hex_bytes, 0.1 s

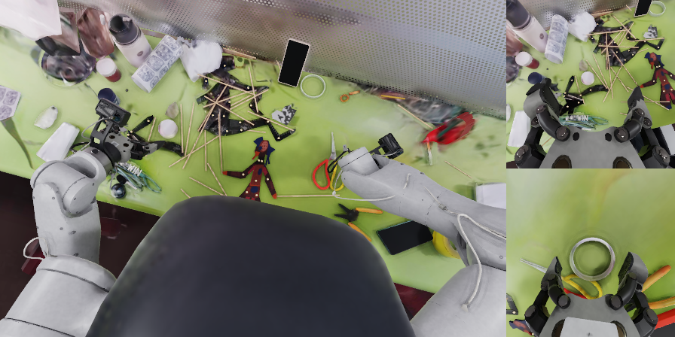R 352 941 185, 35 91 22, 51 1 -86, 110. L -291 750 251, 37 61 70, 88 2 -48, 121. Camera 960, 0 98 19, 100 0 0

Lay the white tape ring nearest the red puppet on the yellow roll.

8057F681A80080080015A800800800800800800000
